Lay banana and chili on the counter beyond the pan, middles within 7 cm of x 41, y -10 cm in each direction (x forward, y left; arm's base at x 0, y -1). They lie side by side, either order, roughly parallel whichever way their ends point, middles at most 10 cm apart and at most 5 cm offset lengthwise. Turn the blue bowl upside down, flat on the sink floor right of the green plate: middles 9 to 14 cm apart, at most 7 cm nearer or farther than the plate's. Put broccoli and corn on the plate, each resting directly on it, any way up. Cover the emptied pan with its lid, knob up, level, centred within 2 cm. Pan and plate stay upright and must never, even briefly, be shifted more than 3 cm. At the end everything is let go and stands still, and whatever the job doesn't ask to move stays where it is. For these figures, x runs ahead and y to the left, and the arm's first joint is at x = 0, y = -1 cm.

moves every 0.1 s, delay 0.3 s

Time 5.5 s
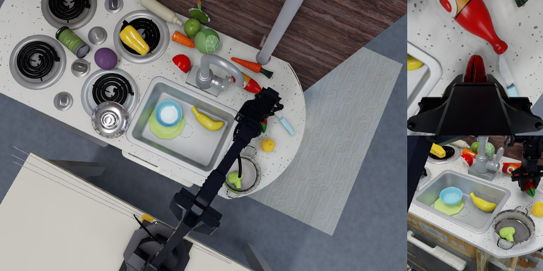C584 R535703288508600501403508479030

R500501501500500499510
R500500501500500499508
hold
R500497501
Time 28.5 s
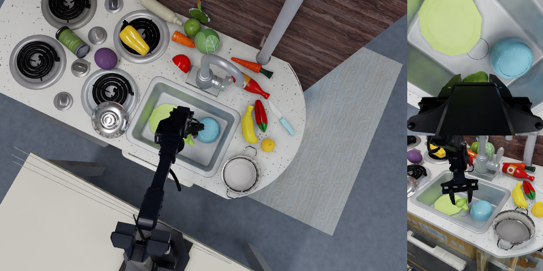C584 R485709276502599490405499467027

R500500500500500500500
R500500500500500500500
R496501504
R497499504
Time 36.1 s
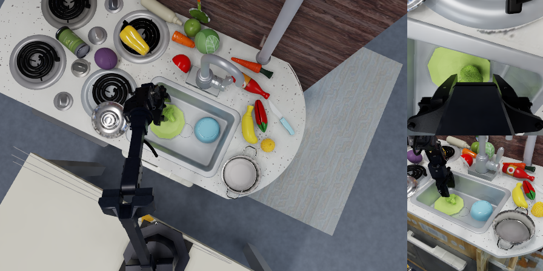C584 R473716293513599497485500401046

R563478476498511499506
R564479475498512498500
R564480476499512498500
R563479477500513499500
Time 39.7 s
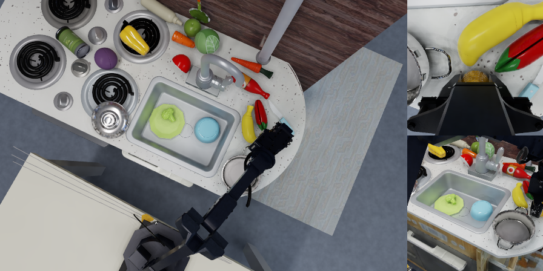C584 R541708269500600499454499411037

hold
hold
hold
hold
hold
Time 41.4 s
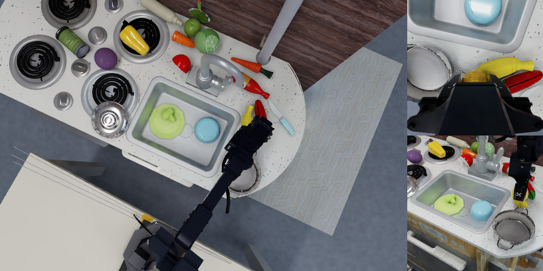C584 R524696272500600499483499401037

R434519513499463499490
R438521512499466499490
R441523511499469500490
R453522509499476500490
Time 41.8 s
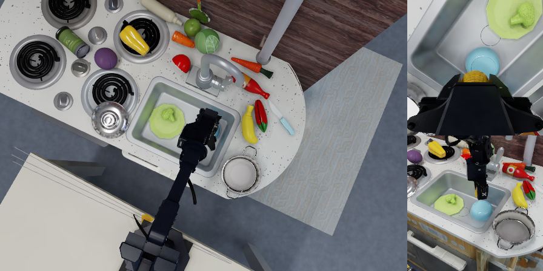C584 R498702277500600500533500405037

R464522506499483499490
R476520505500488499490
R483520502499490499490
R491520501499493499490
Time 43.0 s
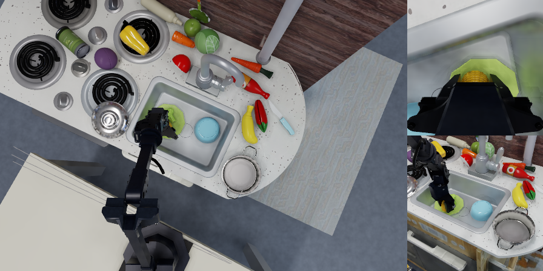C584 R472723282500600500573500432042

hold
hold
hold
hold
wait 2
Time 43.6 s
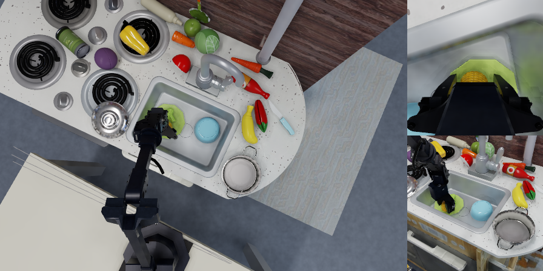C584 R472723282500600501574500432048

R500495499
R500489500
R500476501502499500500
R499464502503498500500
R489453505506491500494
R480449505509484500494
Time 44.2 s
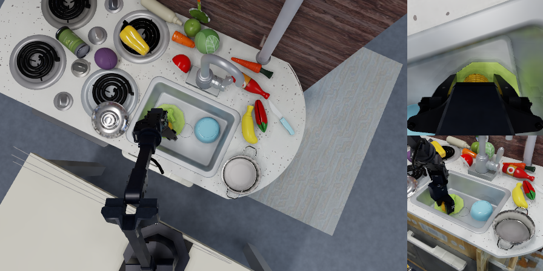C584 R472722281501600498574498433048

R463453508512479500500
R451460509513476499500
R445472508511477499500
R447480507510479500500
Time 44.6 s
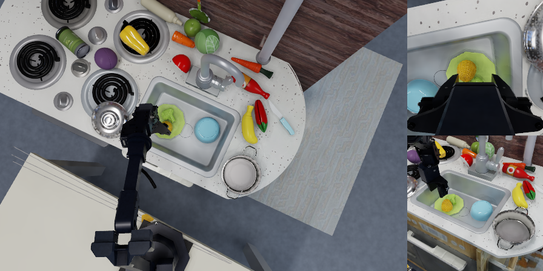C584 R467705283500600506583503445043

R459489505507487501500
R471494503504493500500
R481496502503496500500
R486496502502497500500
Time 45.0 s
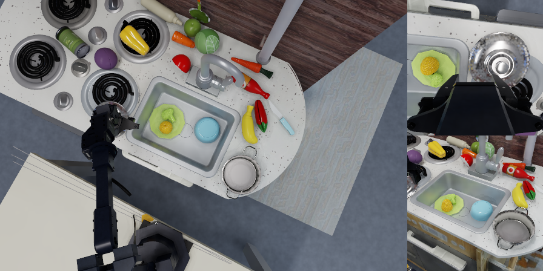C584 R449697284498599515595506469042

R493498501
R497498502
R500499502
R500498502
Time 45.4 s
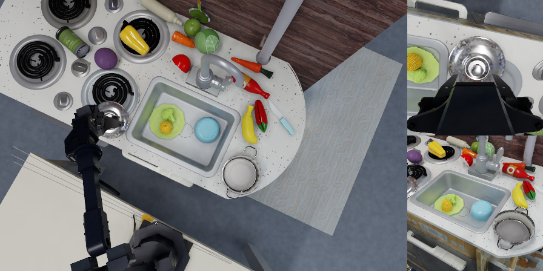C584 R440695284497598519597508478042

hold
R501498502
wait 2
R500508498
R499517494500500499500
R499520496
R498520497
R499514500
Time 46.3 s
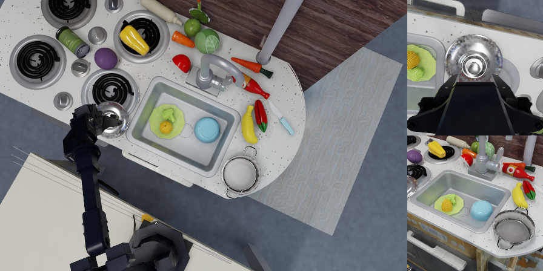C584 R439695285496598522597508478042

R500511499
R501506499500500500460
R501505498499500500460
R500502498500500500473
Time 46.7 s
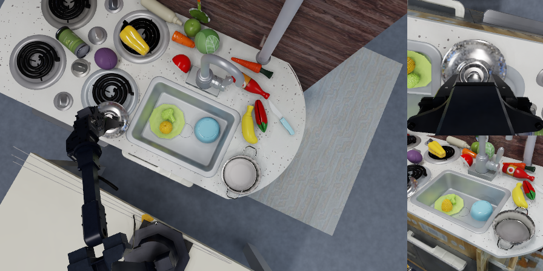C584 R438701285497598521597508478042

R501502498499500499483
R500502498499500499483
R500502498500500500483
R501501499
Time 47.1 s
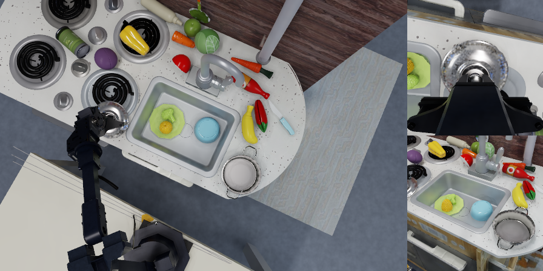C584 R438702285497598522597508478018

hold
R500502498
hold
hold
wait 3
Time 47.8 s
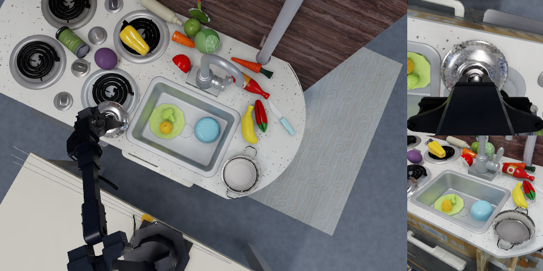C584 R438702285497598522597508478018

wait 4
R501496499
R501490498
R500484496
R500476496500499501490
R513476494501501501490
R526478494502504500490
R543481488500508500490
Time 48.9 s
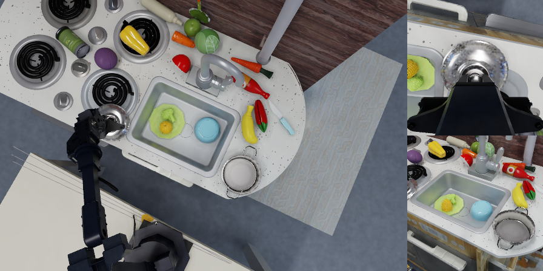C584 R439701283499598519597506477018

R556483484499511499490
R563484481498514499490
R563486480498515500490
R564488479497516500490
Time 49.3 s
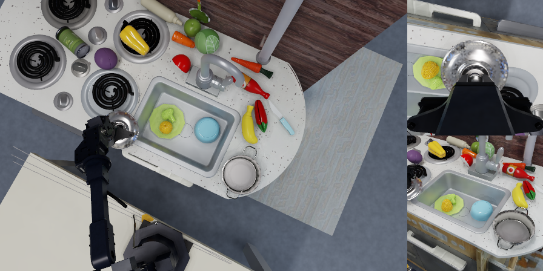C584 R449696277501599517596504473018

R564489479497517500490
R564488481498517501490
R565487482499517502490
R566490480498517503490
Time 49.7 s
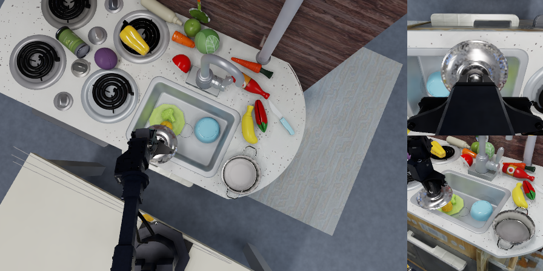C584 R474693268505599509590499456018

R566494478497517503490
R561495480499514502490
R556495481500512502490
R544495486501509501490
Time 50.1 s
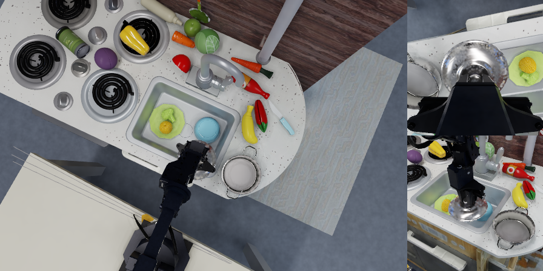C584 R495692260503600502581498442018

R534496489501507501490
R522497494501504501490
R518497496
R511503498
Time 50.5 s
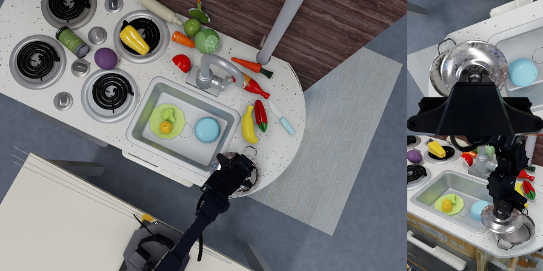C584 R517692252500600499571499430018

R508509499
R505509500
R504506500
R504502500501500500517
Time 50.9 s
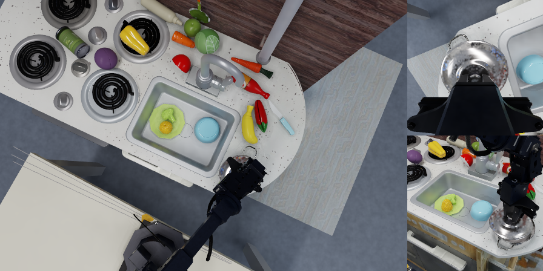C584 R522694250499600499569500427018

R504500499500500500517
R504499499500500500513
R503497500
R503497500
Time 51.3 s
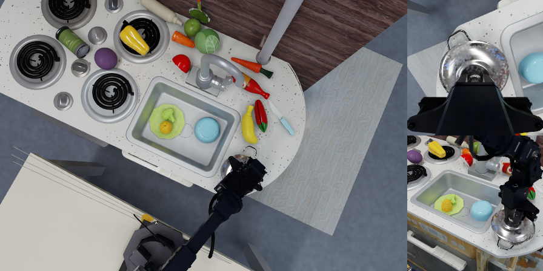C584 R522696251500600500569500428026

R503498500
R503498500
R502498500
R502499500
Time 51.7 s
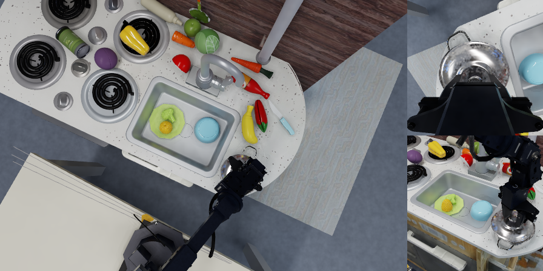C584 R522696251500600499569500428033

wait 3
R501493501
R502486502501500499500
R501479502
R499474501
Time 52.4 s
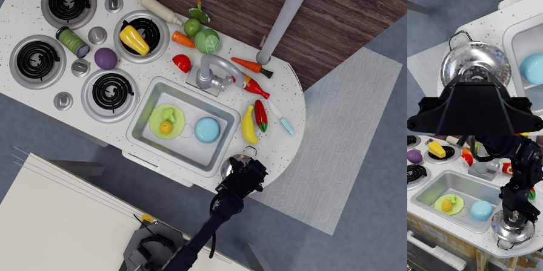C584 R523696250499600499569500427033

R485475497503500498500
R471479494504501497500
R455479489506501496523
R446477487508500495523
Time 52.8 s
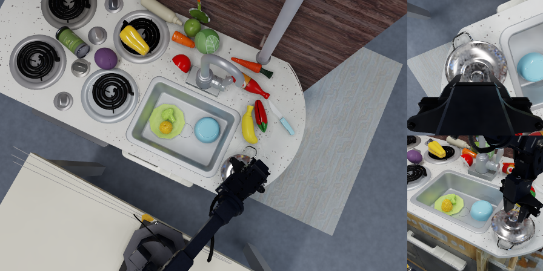C584 R523690250500600499569500427033

R448477487509499495512
R453481489509498496500
R465487491506498498500
R476491493503498498500
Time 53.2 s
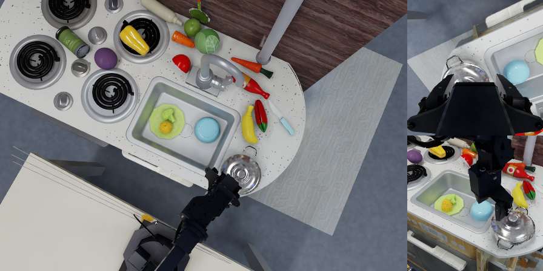C584 R509682245505600506566501425054

R485494496
R489496498
R494498499
R496499499
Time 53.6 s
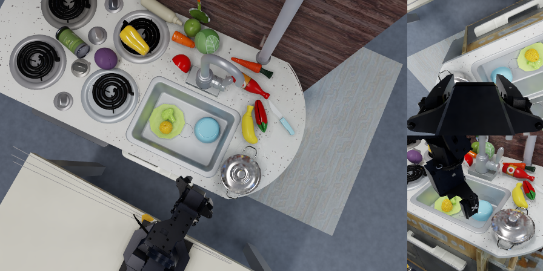C584 R495677241508599514566505425055

R498499499
R498499499
R498499500
R498499499
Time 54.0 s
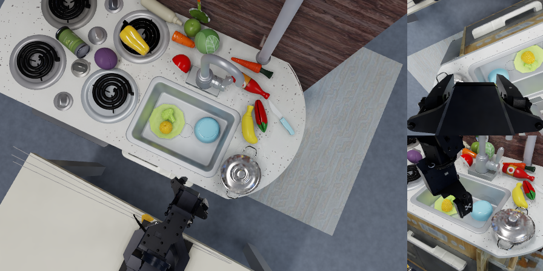C584 R493676241508599514567506426055

hold
hold
hold
hold
hold
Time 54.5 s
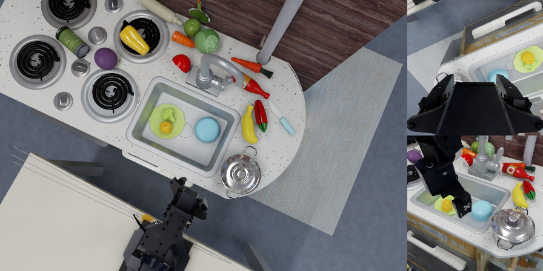C584 R493676241508599515567506426055

hold
hold
hold
hold
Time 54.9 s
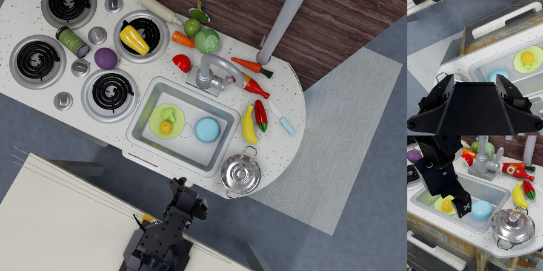C584 R492676241508599515567506426055

hold
hold
hold
hold
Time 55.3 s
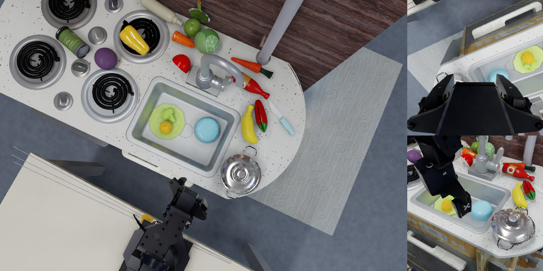C584 R492676241508599515567506426055

hold
hold
hold
hold
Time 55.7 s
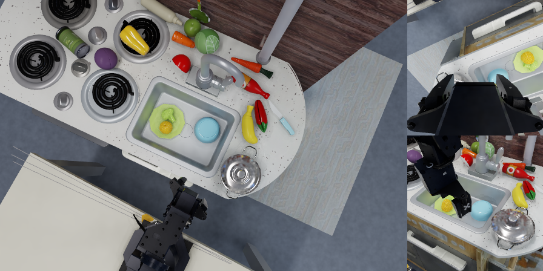C584 R492676241508599515567506426055

done
